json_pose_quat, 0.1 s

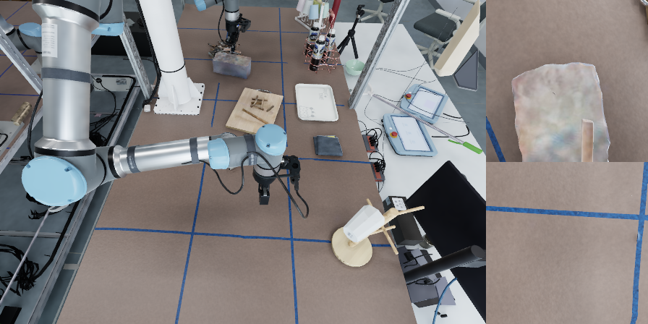R 457 -707 224, -2 10 -100, 4 -99 -10, 88. L 287 260 168, 0 0 -100, -40 -92 0, 9. Camera 409 -1132 990, -2 57 -82, 100 5 0
{"right": {"position": [0.457, -0.707, 0.224], "rotation": [0.048, -0.999, -0.023, 0.007], "gripper": 0.088}, "left": {"position": [0.287, 0.260, 0.168], "rotation": [0.002, -0.979, 0.204, 0.000], "gripper": 0.009}}

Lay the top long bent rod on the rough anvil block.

{"left": {"position": [0.311, 0.247, 0.118], "rotation": [0.002, -0.978, 0.209, 0.000], "gripper": 0.000}}
